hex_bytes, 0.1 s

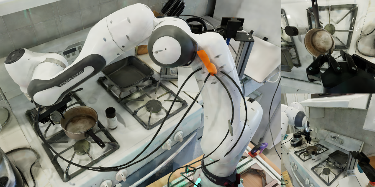R -339 765 664, 12 99 12, -77 17 -61, 42. Camera 884, 0 68 73, 100 0 0

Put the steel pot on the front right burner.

800800800800800800868
